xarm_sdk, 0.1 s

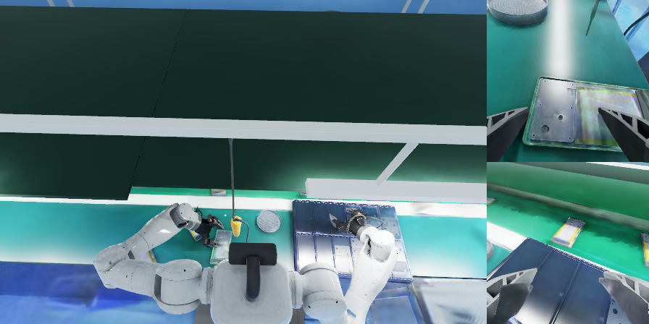R 362 -405 151, 76 32 -56, 40 -92 3, 79. L 281 139 16, -12 -66 -74, -99 4 12, 79. Camera -121 19 1244, 57 2 -82, 4 -100 0
right.set_servo_cartesian([361.9, -405.0, 150.8, 177.4, -55.7, 25.7])
right.set_gripper_position(850)
left.set_servo_cartesian([280.5, 139.5, 16.3, 170.5, -41.5, -86.0])
left.set_gripper_position(850)

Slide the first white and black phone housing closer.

left.set_servo_cartesian([262.6, 135.6, 16.2, 169.4, -41.7, -85.7])
